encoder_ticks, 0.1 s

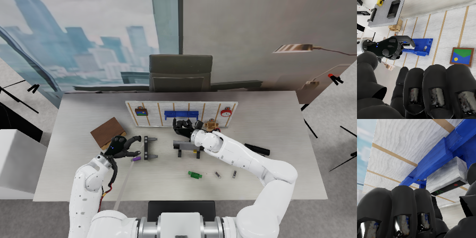R joints -38 -50 8 -93 -142 -7 -7, 545 -15 198, 92 -5 -40, -6 -100 -1, 54, tips -34 -112 199, -22 -181 200, -19 -118 105, -9 -115 98, 5 -116 88. L joints 120 -57 -111 -123 26 -29 -22, 368 192 279, 3 -86 -52, 99 -5 14, 41, tips -27 129 203, -19 174 196, -13 122 113, 1 121 103, 13 122 90. Camera 22 -5 1233, 45 1 -89, -2 -100 -2
1612,1478,2140,988,430,1967,1965,54,-34,-112,199,-22,-181,200,-19,-118,105,-9,-115,98,5,-116,88,3409,1404,782,647,2347,1719,1793,41,-27,129,203,-19,174,196,-13,122,113,1,121,103,13,122,90

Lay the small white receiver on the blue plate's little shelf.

1618,1470,2142,1006,433,1972,1956,11,-34,-112,199,-22,-181,201,-19,-118,105,-9,-115,98,5,-116,88,3409,1404,782,647,2347,1719,1793,43,-27,129,203,-19,174,196,-13,122,113,1,121,103,13,122,90
